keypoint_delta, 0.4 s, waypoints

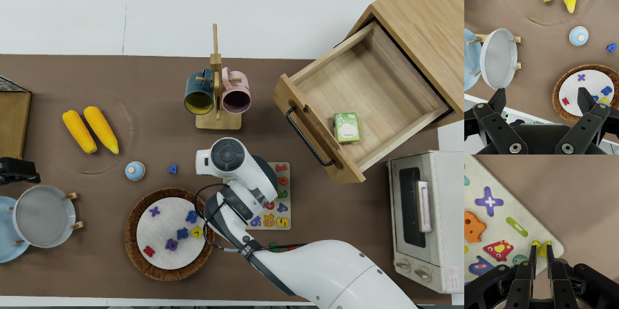R -7 835 77, 0 100 1, -71 0 71, 16. L -433 504 10, -1 100 -10, 94 4 34, 87. Camera 859, 0 99 15, 100 0 0

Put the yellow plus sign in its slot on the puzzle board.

R548477437527496469494504505 L500500500504500502496500498
